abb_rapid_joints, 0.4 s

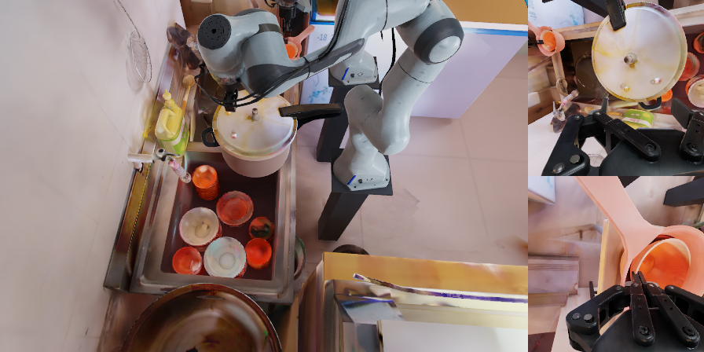R joints -1 -10 -26 -166 16 148 -49, 290 -369 80, -2 27 -96, -12 96 27, 3. L joints 31 -20 -16 -118 -27 90 21, 435 266 435, -3 -37 -93, 6 92 -38, 87. Camera 314 939 1211, 2 -46 -89, -100 -7 1
T_ROB_R: MoveAbsJ [-1.4,-10.0,-26.1,-166.0,16.3,148.3,-49.4], vmax, fine, tool0;
T_ROB_R: g_MoveTo 3.0;
T_ROB_L: MoveAbsJ [30.9,-20.3,-15.6,-118.1,-26.9,90.1,21.5], vmax, fine, tool0;
T_ROB_L: g_MoveTo 87.3;

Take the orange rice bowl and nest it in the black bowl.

T_ROB_R: MoveAbsJ [-0.3,-9.1,-26.1,-165.4,18.2,148.3,-49.7], vmax, fine, tool0;
T_ROB_R: g_MoveTo 18.5;
